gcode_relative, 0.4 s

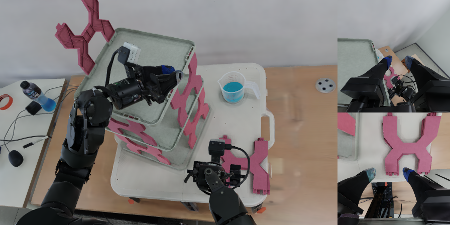R 267 -105 74, 35 -1 -94, -3 -100 0, 66. L 378 -36 455, 62 -73 -29, -61 -68 40, 34. Camera -3 -203 993, 44 27 -86, 14 -96 -23

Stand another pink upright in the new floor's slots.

T1 G91 G1 X-1.6 Y-0.3 Z-11.1 A0.0 B0.3 C-0.4 S65.7
T2 G91 G1 X-0.5 Y0.5 Z0.0 A0.0 B0.0 C0.0 S33.9
